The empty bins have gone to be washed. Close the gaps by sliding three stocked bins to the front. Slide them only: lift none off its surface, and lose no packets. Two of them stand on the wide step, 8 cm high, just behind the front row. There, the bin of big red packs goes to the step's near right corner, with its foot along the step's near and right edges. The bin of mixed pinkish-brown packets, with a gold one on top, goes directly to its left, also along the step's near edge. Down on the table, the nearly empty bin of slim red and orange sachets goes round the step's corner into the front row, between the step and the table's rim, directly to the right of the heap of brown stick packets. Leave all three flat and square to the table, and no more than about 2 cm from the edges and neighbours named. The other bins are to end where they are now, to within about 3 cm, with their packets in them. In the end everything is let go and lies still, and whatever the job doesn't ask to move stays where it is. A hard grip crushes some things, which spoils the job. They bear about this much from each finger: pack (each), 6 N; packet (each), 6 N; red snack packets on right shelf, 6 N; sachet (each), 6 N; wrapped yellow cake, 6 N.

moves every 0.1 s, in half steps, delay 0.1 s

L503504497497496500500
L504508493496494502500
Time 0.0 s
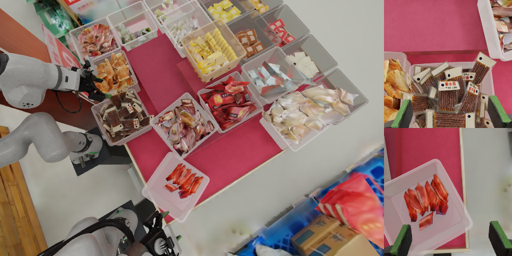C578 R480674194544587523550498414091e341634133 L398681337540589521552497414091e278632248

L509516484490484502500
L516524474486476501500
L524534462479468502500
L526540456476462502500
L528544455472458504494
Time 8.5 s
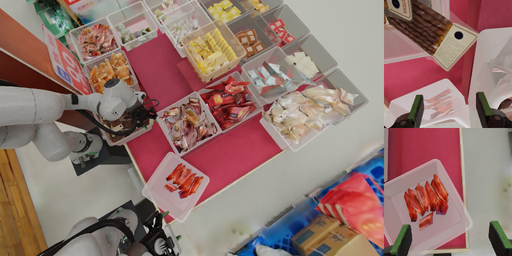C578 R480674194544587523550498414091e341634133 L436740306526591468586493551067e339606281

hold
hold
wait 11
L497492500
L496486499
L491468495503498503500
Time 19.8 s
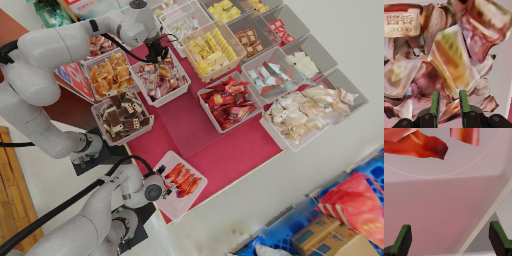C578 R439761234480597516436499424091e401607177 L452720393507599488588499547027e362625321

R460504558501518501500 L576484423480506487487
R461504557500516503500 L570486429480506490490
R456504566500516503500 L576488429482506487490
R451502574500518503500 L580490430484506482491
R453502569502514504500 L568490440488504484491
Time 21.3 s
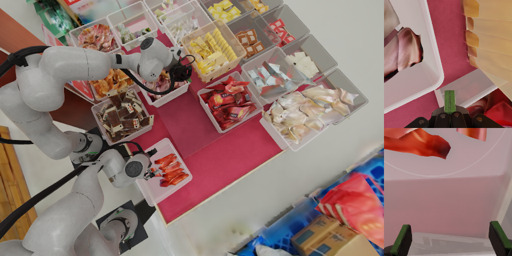C578 R424761263487597521416501446091e404610187 L494728371550586497581454535000e369627318

R505500491 L493488513
R504500493 L496484507
R504500493 L500490494
R504500493 L501494487e492498503
R504500493 L501494487
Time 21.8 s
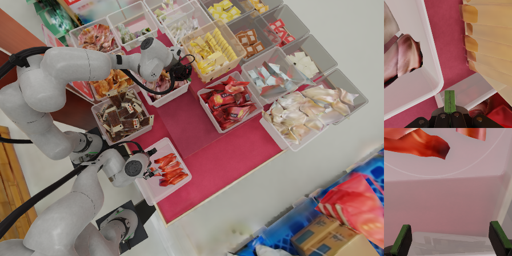C578 R423761263487597522415500447091e405610187 L493728373550587498582454535000e370627318

R504500493 L501494487
R504500493 L500494489
R504500493 L498496493
R504500493 L497496497
R503498494 L496498499
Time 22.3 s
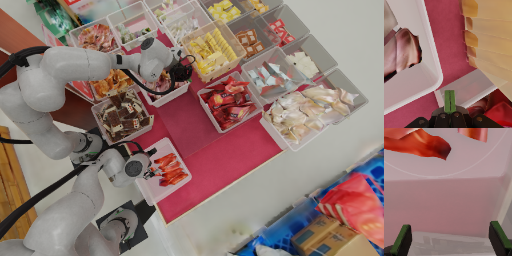C578 R424761263487597522416501445091e405610187 L494727371550587497582454535000e369627318

R501498496
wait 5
R499496501
R497498506500502500500
R496498516500504500500
R495500526499508501500
R495500538500510503500
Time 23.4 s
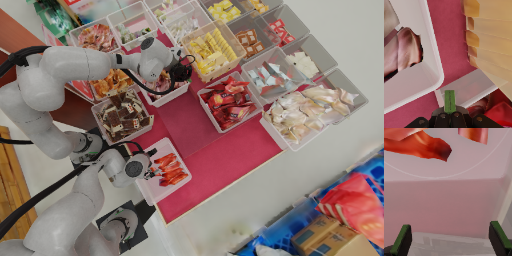C578 R424761263487597522416501445091e405610187 L494727371550587496582455535000e369627318

R492502553500512503500
R487506561500512503500
R481508574500512503500
R475508586500512503500
R472510593501508501500
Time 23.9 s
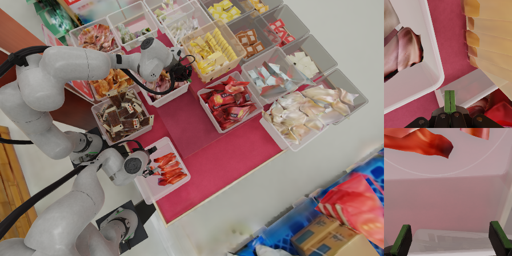C578 R423760267488597522414500450091e405610188 L494727371550587496582455535000e369627318

R466510596
R463512596501500501500
R471512582
R471514576503496500500
R472514569
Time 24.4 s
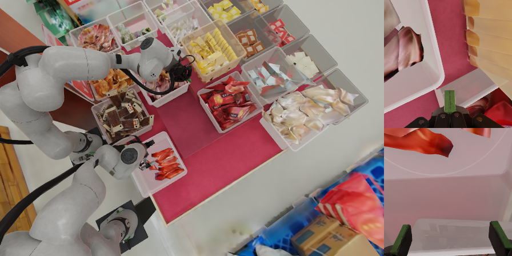C578 R419760276488597521413500451091e407612192 L493727371550587496582455535000e369627318

R470514568501496501500
R474514561
R474514558
R475514553501496501500
R475514553
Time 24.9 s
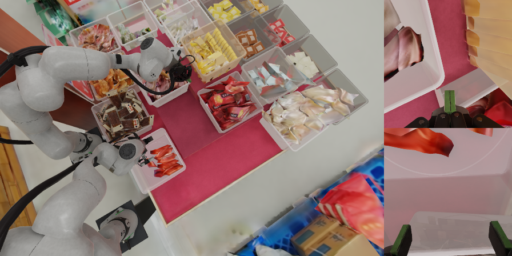C578 R417760281488597522414500449091e407613195 L493727371550587496582455535000e369627318

R474514555
R477514549
R477514549
R477516546500498503500
R478516545
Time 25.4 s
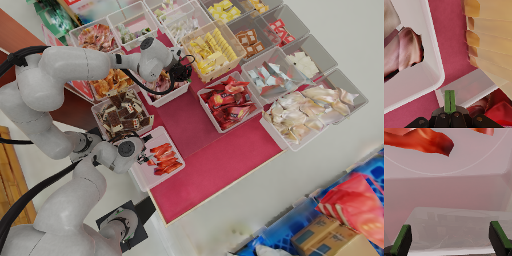C578 R416759284488597522415501448091e408613196 L493727371550587496582455535000e369627318

R479516541
R480516539
R482516538
R482516538
R480516536
R480516536
R480516536
R480516539
R481516542
R479518546
R480518552
R478520556501502501500
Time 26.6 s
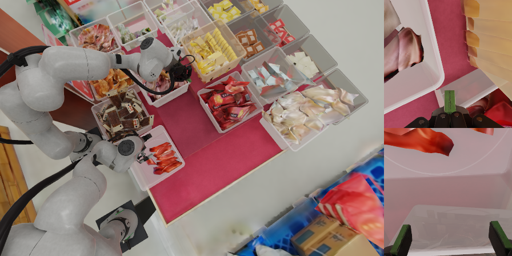C578 R415759285487597522415501448091e408614197 L493727371550587497582455535000e369627318

R479522559
R480522558
R481524559
R481524559500502500500
R484524553
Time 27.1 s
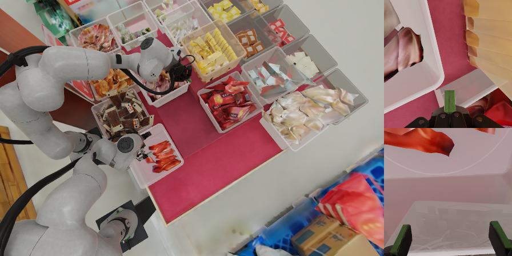C578 R414760288487597522414500449091e408615199 L493727371550587497582454535000e369627318

R484522550
R487522547
R486522544
R488520540
R488520540
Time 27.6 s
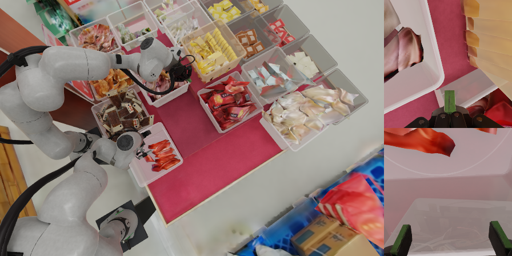C578 R413760290487597522414500449091e408615200 L493727371550587497582454535000e369627318

R487520537
R487520537
R487520537
R487520537
R487520537
R489518533
R493516529
R496510516
R503506503500496500500
R512494487
R521480471
R534458457500496500500
R542440449
R534446457
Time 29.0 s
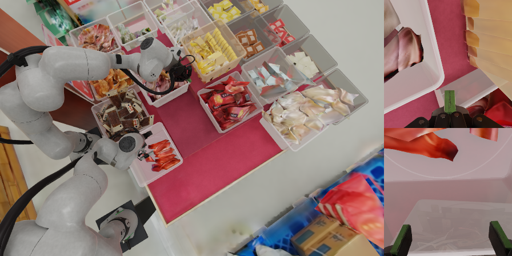C578 R417757288487597522415500448091e408614197 L493727371550587497582454535000e369627318

R536440460
R541438461501496499500
R541442464
R558448466504494493493
R572456468504492487493
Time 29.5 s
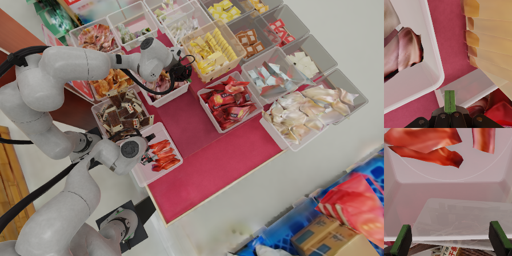C578 R425746282487596523416502446090e403609186 L493727371550587497582454535000e369627318

R575464471505490486495
R584474474505488483492
R592482476506484478492
R601488479507484477494
R581496485505486480500
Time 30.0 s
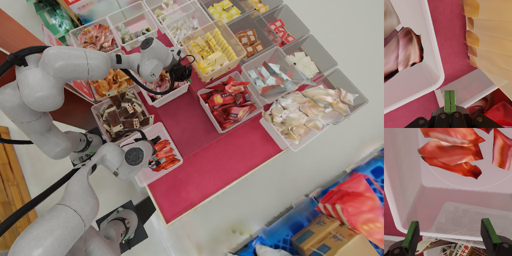C578 R438739278494596527420511442076e401607180 L493727371550587497582454535000e369627318

R583498486506486478491
R587496488507486477491
R599496487510484474493
R583498489506488478500
R586500489507486477491
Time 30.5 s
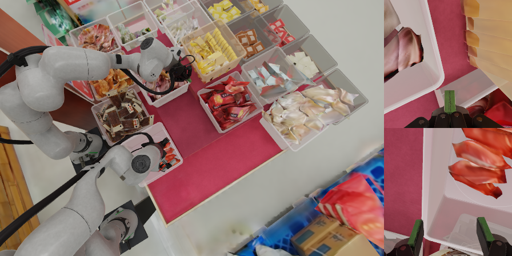C578 R454737276503595532427524436067e402607179 L493727371550587497582454535000e369627318

R589500492507486477491
R600502491509484476494
R583506495509488481500
R586506495509488481491
R592504500509486478491
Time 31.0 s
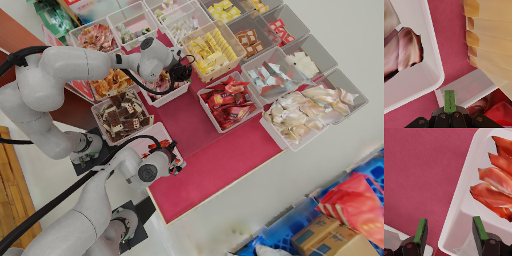C578 R468735272512592537436536432056e404607179 L493727371550587497582454535000e369627318

R605502501509484476494
R591504502506488481500
R595506503508488480492
R601506503507488477491
R610504501509486476492
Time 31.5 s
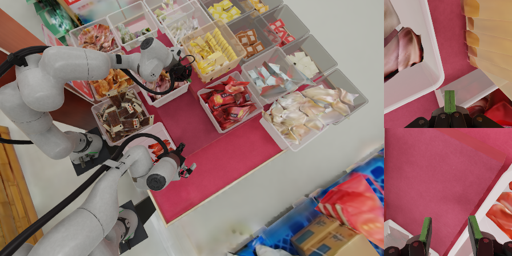C578 R482732271519587545447548430044e408608180 L493727371550587497582455535000e369627318

R592508503505490480500
R595510506505490480493 L503500500
R599510507505490480494 L504500498501500499500
R609510508505488480500 L506500497
R591514507501492484500 L503500497
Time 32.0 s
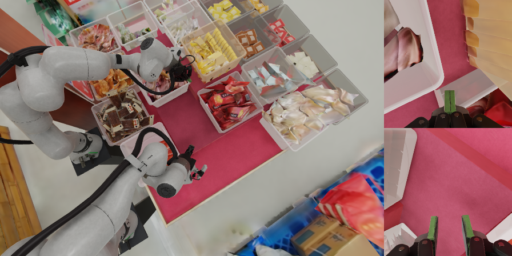C578 R497730269526582552459558429033e413610183 L494727371550587497582454535000e369627318

R593518514501494487500 L505502494501500496500
R593522523501496493500 L507502493504500493500
R602522525501496493500 L509504490505500491500
R610526528 L514504485504500490500
R616530530 L516504482505502488500
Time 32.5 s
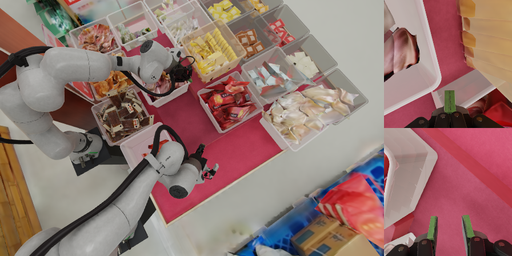C578 R512729271530578555466562429033e421613186 L495728371552585500580451535000e369627318

R616532530 L518502481505502488500
R617534532 L518502481507502487500
R616536533 L518502481505502486500
R610536533 L515502484504500487500
R586534525 L509502487502500491500
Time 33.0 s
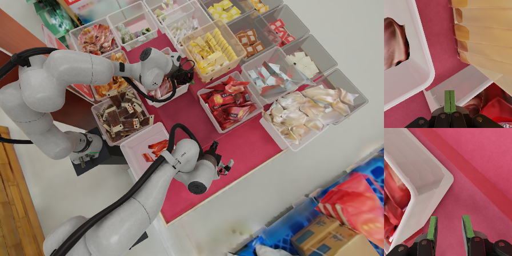C578 R529729276530578556469563429033e431619191 L498729368558581504576444532000e370628318

R576534524 L505500491502502491500
R565532521 L507498493502502491500
R560530520 L507496493501502493500
R555530517 L507498493501502493500
R549530515 L505496494500502494500
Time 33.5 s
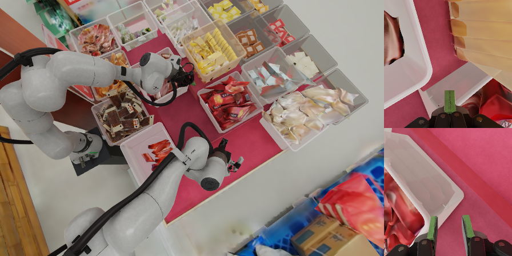C578 R540730279530577556469563429033e438624194 L500729367562578506574440531000e370628318

R543532512 L503496494
R537530510 L503496494500502494500
R534530510 L503496494
R533530508 L503496494
R533530508 L504496496
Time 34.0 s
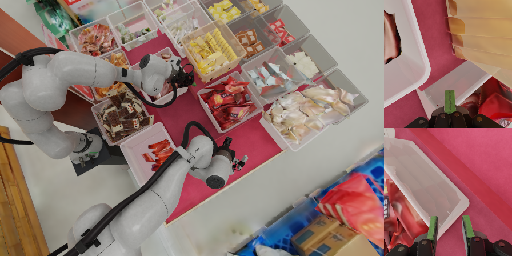C578 R545731281530577556468564430033e440627196 L501730366563577507572438530000e370629319

R529530504494502500500 L503496497
R524530503494502500500 L503494497
R518530501494502500500 L503494497
R516530501493502502500 L503494497
R514528499493502502500 L501496499
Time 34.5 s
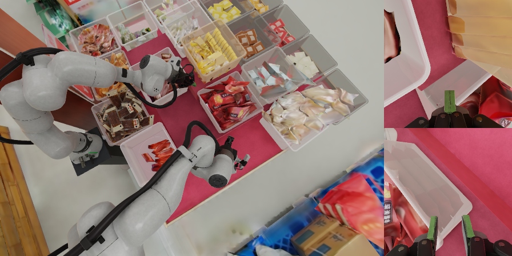C578 R547731282530577556469564430033e442629197 L501730366564577506572438530000e370629319

R514528499493502502500
R511526500
R507518501
R504510501
hold
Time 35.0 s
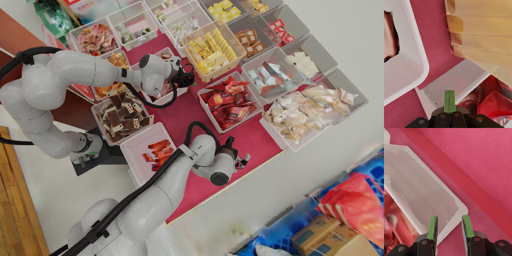C578 R549735282530579554468561428033e443631198 L501729366564576506572437530000e370629320

R500496500
R499494499
R499496499
R497498497
R497498497
R497498497
R497498497
R497498497
R497498497
R497498497
R497498497
R497498497
R497498497
R497498497
R497500497
R497500497
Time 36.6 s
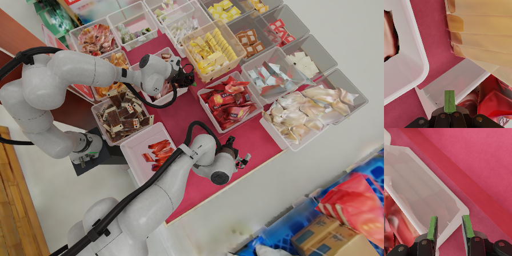C578 R549734282530579554468562428033e443631199 L501729366564576506572437530000e370629320

hold
hold
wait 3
R503504503 L506502500501498499500
R505506507 L510506501
R512514516 L521514500504498496500
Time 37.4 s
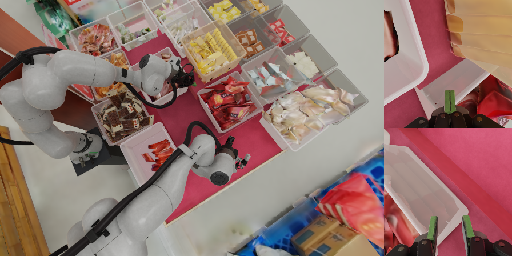C578 R549734282530579554467561428033e443631199 L501729366565576506572437530000e370629320

R520522526 L531524501503498494500
R529532540 L548534504505496491500
R539540552 L560540506505496491500
R542544560 L568542505507498490500
R544544565 L570540504507498490500
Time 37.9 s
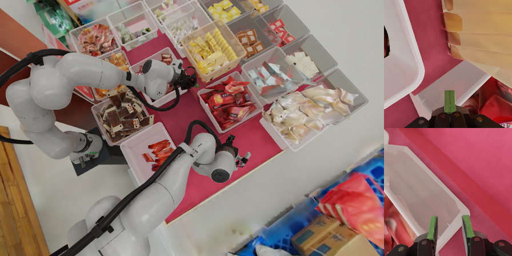C578 R550737285529579554467561428033e444633201 L506733365567574509569434530000e374633321

R534538566 L565532497505498491500
R524532565 L560524490504500493500
R510522566 L554514479
R500516565 L550506469
R504512549 L539500476
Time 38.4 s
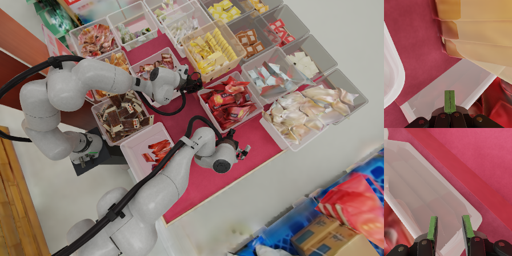C578 R552741294529579553467561428033e447640206 L514739363570571511566430528000e381640322

R497508554 L541496464
R490508561 L545496454
R485506567 L547496446
R483506569 L546494444
R479506573 L547494437494502497500
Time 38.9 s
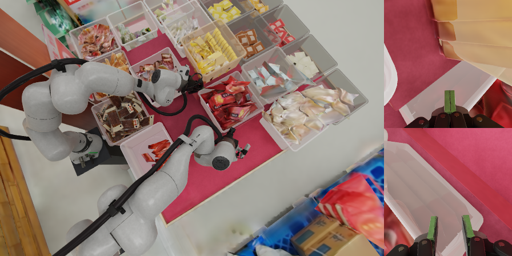C578 R553742295531580552466560428033e446641208 L515739363569571514566430527000e383641320

R475506578506496500500 L548494433494504497500
R470504583506496500500 L551494427493504496500
R466504588506494500500 L552494420493506496500
R463504591504492501500 L554494417491506498500
R460504594506492503500 L556494413491506498500
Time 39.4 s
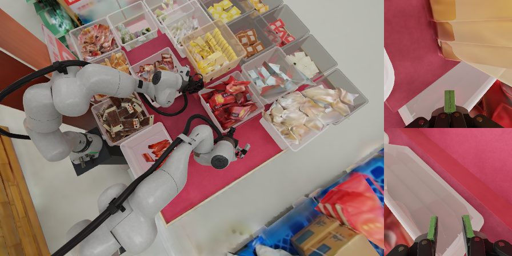C578 R553742295533580551465560428033e446642209 L516739364569570516565430528000e384641318

R459504592506490503500 L556494413491506498500
R456504593506490503500 L553494413490508496500
R456504593506490503500 L551494411490510496500
R454504591506490503500 L551494411490510496500
R454504591506490503500 L551494411490510496500
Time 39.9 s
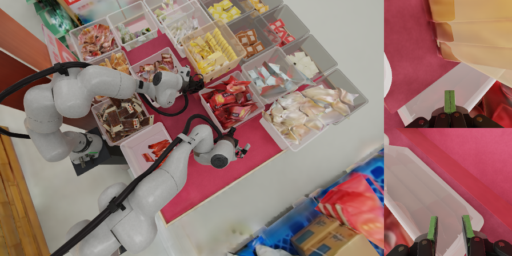C578 R554742295534580550464560428033e446642209 L516739364569570518565429528000e385641317

R454504591506490503500 L551494411490510496500
R454504591506488503500 L551494411490510496500
R454504591506488503500 L551494411490510496500
R453504590506488503500 L548494409490510496500
R452502588506488503500 L547494407489510498500
R444502585506488503500 L541492402487510499500
R439502582504488504500 L534492398489510500500
R428502575504488504500 L526492391486512503500
R420502570505488507500 L519492384485512505500
R411500565505486507500 L510492379485514508500
R404500561503486508500 L503492372483514509500
R396500557505486510500 L497492370482516511500
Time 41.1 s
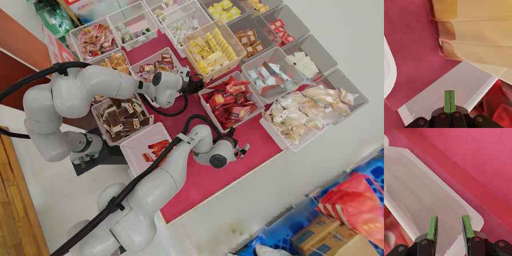C578 R553742294535580550464560428033e445641209 L515739363568571517565430529000e385641316

R394498557505484510500 L496490369482516511500
R391496557505484510500 L494490367481516512500
R389496559506482511500 L493488369481516512500
R387494559506482511500 L493488369481516512500
R387494559506482511500 L493486369481516512500
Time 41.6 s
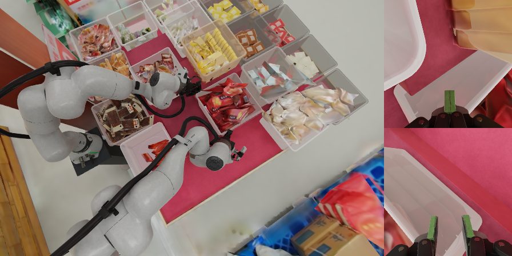C578 R549743291534581548463558428033e443638207 L511740359566574515568433529000e383637315

R385492560506480511500 L491486367482516511500
R384492559506480511500 L488484367482516511500
R379492558506480511500 L487484366482514511500
R378490556505480513500 L483484365481514509500
R375490556506480514500 L481484364481514509500
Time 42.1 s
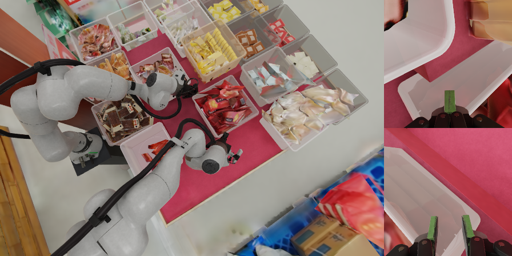C578 R543743287532582547462557427033e441633205 L505740355562577512572437530000e380632313

R374490555506480514500 L480482365482516508500
R374490555506480514500 L478482364482516508500
R372488554506478514500 L478482364482516508500
R372488554506478514500 L478480364482516508500
R371488552506478514500 L478480364485516508500
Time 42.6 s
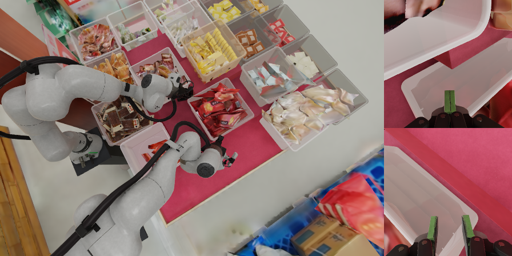C578 R535743282530584546462554425033e438629202 L497741350560580510574441532000e375628311

R369486551506480514500 L475478361485518508500
R366486548506480514500 L474478360485518508500
R365486547508480515500 L471478357485518508500
R363486546508480515500 L471478357485518508500
R500500500500500500500 L500500500500500500500
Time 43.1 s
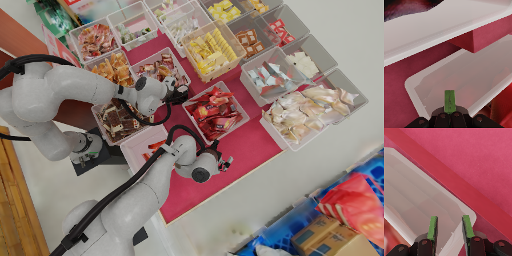C578 R530743275528585544460552424033e434625199 L489741342557582506576444533000e371623309

R500500500500500500500 L500500500500500500500
R514500505 L511500500
R516500506 L510502492
R515500508 L510502492
R515500508 L510502492
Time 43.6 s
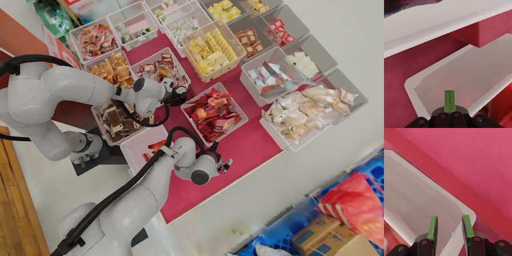C578 R528743274528586544460552424033e434624197 L488741341557582506577445533000e369622308

R513500509 L508502494
R513500509 L508500497
R512502508 L508500497
R510504507 L507500498
R507506504 L507500498
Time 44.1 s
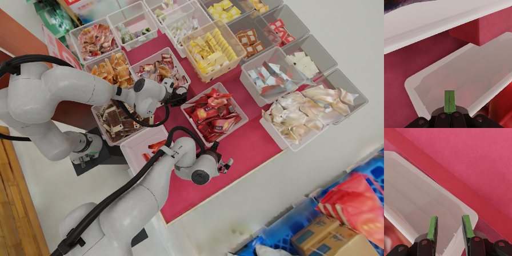C578 R529742274528585544460552424033e434624197 L488741340557582506577445532000e370622308

R504508504 L507500498
R503506503 L506500497
L504500498
L503498497
hold
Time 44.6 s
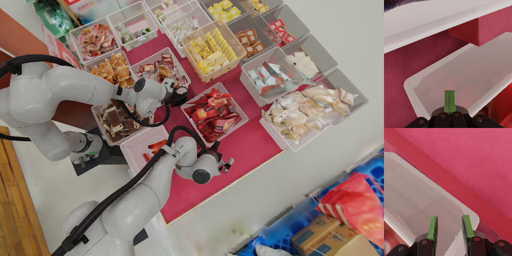C578 R530744275528585544460552424033e435625198 L489741340557582506577445532000e370623308

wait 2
R500498500 L501498499
R503498500501498501500 L503498500
R510496501503494503500 L504498504
R517496499504490504500 L505496510
R524496500506484505500 L508496515497500497500
R530498500507480507500 L507496520
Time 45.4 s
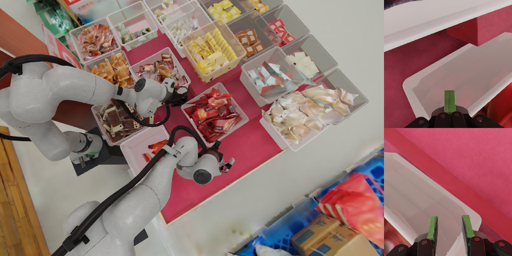C578 R532743275527585545461552424033e436625198 L489741341557582506576444533000e370623309

R529498507509480508500 L508496521
R525498514510480507500 L507498520499500499500
R511498526509482505500 L507500507
R499500537509484505500 L508502497
R484500547507488504500 L515502481
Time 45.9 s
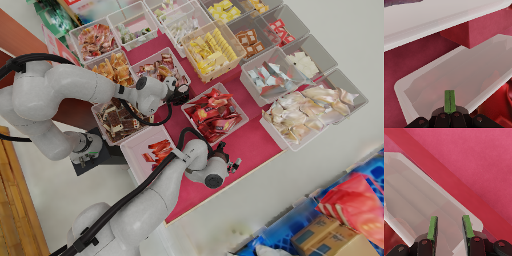C578 R536742275521585549465553423033e439627196 L492740342559581505575443534000e371624310

R473500554506490503500 L523502466
R476500541506492503500 L521500468
R470500548504492504500 L525500458
R461500557504492504500 L529500448
R455500564504492504500 L531500442
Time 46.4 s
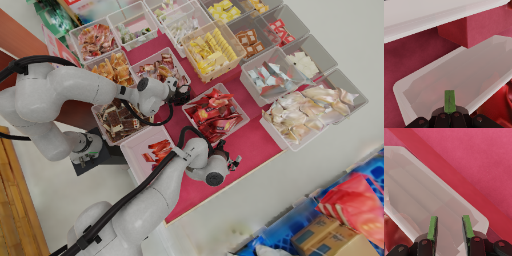C578 R537742277521584550466554423033e440628197 L494740342558581506575443535000e372625309

R453500566504492504500 L530498441
R448500572506490505500 L533498435497506500500
R441500576505490507500 L534498431497506500500
R439500582505490507500 L535498426496508499500
R434500586506490508500 L538498420496508499500
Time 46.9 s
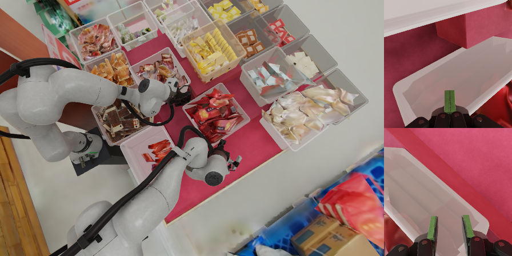C578 R538742277523584549466554423033e440628197 L494740342558581508574443536000e374625307

R430500588506488508500 L540498418496508499500
R426500592506488508500 L541498413496508499500
R426500592506486508500 L541498413496510499500
R425500591506486508500 L540498415496510499500
R425500591506484508500 L540496415496510499500
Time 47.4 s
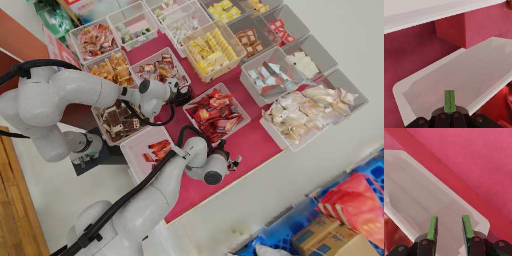C578 R538742277524584548465554423033e440628198 L495740342558581509574443536000e374625306

R425500591505484510500 L539496413496510499500
R423500593506484511500 L539496413496510499500
R422500591506484511500 L539496413496510499500
R422500591506484511500 L539496413494510500500
R422500591506484511500 L539496413494510500500
